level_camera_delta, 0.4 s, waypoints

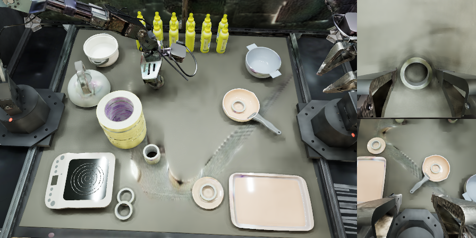R 340 462 351, -51 86 0, 0 0 100, 43. L -60 714 540, 21 98 -3, -2 -2 -100, 54. Camera 730, 1 88 48, 100 -2 0

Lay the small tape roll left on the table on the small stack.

R500500500500500500501 L501499500501501500480
